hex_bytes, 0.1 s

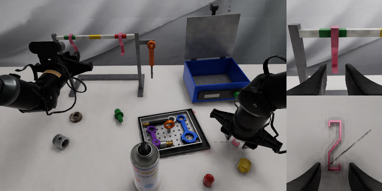R 237 455 301, 16 97 20, 74 2 -68, 36. L -240 304 527, 4 8 100, 100 0 -4, 25. Camera 480, -3 68 73, 100 5 0

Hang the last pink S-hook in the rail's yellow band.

800800809800800800A2E800800800800800800BEE
